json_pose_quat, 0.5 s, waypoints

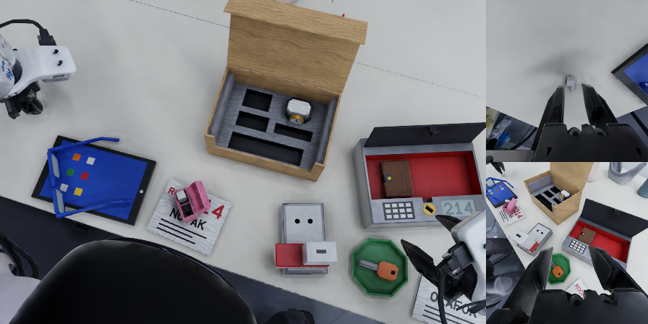R 249 -218 129, 48 62 -62, 78 -62 -2, 51. L 277 379 28, 4 7 -100, -73 -67 -7, 23. Camera 96 -36 669, 29 10 -95, 33 -94 0
{"right": {"position": [0.249, -0.218, 0.129], "rotation": [0.196, -0.813, -0.387, -0.390], "gripper": 0.051}, "left": {"position": [0.277, 0.379, 0.028], "rotation": [0.039, -0.915, 0.402, -0.004], "gripper": 0.023}}

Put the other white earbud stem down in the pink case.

{"right": {"rotation": [0.196, -0.812, -0.387, -0.390]}, "left": {"position": [0.281, 0.382, 0.032], "rotation": [0.045, -0.918, 0.394, -0.010], "gripper": 0.024}}
